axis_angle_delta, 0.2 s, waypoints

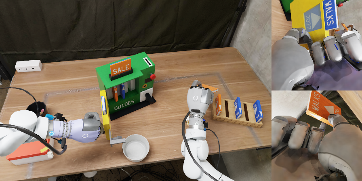R 555 -292 179, 58 -68 -44, -43 20 -88, 7, tips -56 -153 225, -56 -170 228, -30 -142 132, -9 -145 129, 10 -152 121. L 480 176 163, 83 -27 -48, -31 -95 0, 0, tips -47 170 207, -49 176 211, -24 157 120, -4 160 116, 15 165 107. Camera 35 94 876, 62 -11 -77, -18 -98 0

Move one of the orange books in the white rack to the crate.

right position: -0.9 -5.6 0.5; rotation: 0.68 -0.09 -0.72 18.8; gripper: 0.0; thumb: 0.0 0.0 0.0; index: 0.0 0.0 0.0; ring: 0.0 0.0 0.0
left position: -0.3 0.4 -0.6; rotation: 0.24 0.74 0.63 1.3; thumb: 0.0 -0.1 0.1; index: 0.0 0.0 0.0; ring: 0.0 0.0 0.0; little: 0.0 0.0 0.0
